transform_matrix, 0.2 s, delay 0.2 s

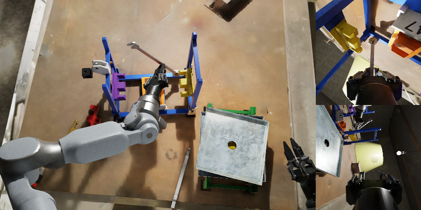R 376 -330 234, 91 41 0, 4 -10 99, 41. L 650 82 144, 92 -16 -36, -10 80 -60, 13. Camera 156 56 1149, 32 3 -95, 8 -100 0
right matrix: -0.410 0.044 0.911 0.376 0.906 -0.095 0.412 -0.330 0.105 0.994 0.000 0.234; gripper: 0.041
left matrix: -0.383 -0.101 0.918 0.650 -0.586 0.795 -0.156 0.082 -0.715 -0.597 -0.364 0.144; gripper: 0.013

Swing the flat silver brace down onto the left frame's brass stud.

right matrix: -0.411 0.044 0.911 0.376 0.905 -0.096 0.413 -0.330 0.105 0.994 0.000 0.234
left matrix: -0.368 -0.090 0.925 0.646 -0.699 0.683 -0.212 0.094 -0.613 -0.725 -0.314 0.133; gripper: 0.000
